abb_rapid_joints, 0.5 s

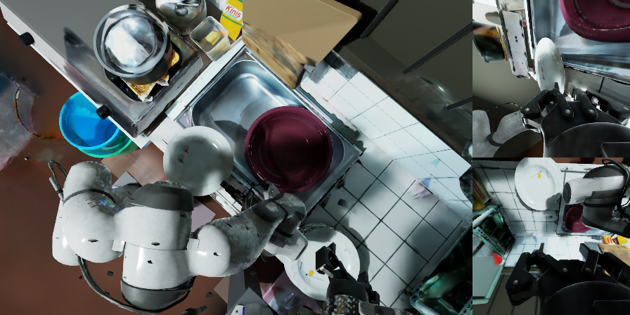R joints 4 -62 10 -160 5 127 7, 352 -233 388, 50 0 -87, 0 100 0, 89. L joints -56 35 1 -120 27 98 103, 284 94 23, -3 87 -49, 0 -49 -87, 31. Camera 303 59 1082, 8 7 -99, 67 -74 0
T_ROB_R: MoveAbsJ [3.5,-62.5,10.3,-159.9,4.8,127.2,7.2], vmax, fine, tool0;
T_ROB_R: g_MoveTo 88.8;
T_ROB_L: MoveAbsJ [-56.4,35.0,0.5,-119.9,27.4,97.6,103.2], vmax, fine, tool0;
T_ROB_L: g_MoveTo 31.2;

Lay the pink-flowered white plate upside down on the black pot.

T_ROB_L: MoveAbsJ [-56.4,36.1,0.9,-119.3,27.5,98.6,102.1], vmax, fine, tool0;
T_ROB_L: g_MoveTo 31.4;
